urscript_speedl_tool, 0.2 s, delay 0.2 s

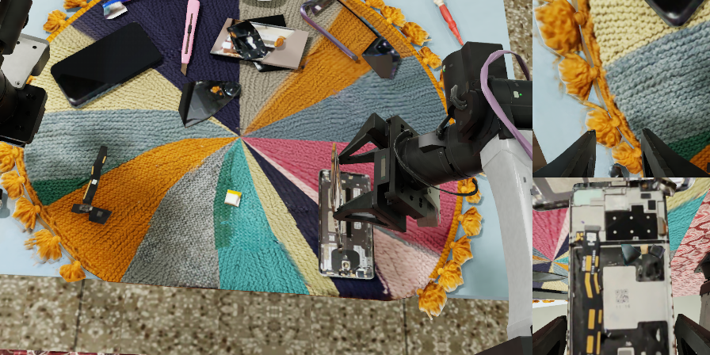R 196 732 317, -65 76 1, -12 -9 -99, 70. L -206 798 400, 3 98 18, 97 1 -22, 29. Camera 861, 13 91 40, 99 -14 0

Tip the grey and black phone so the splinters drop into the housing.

speedl(in_tool([0.030, -0.001, -0.034, 0.12, -0.41, 0.07]), a=5) # right
rq_move(88) # right
speedl(in_tool([0.000, 0.000, 0.000, 0.00, 0.00, 0.00]), a=5) # left
rq_move(174) # left
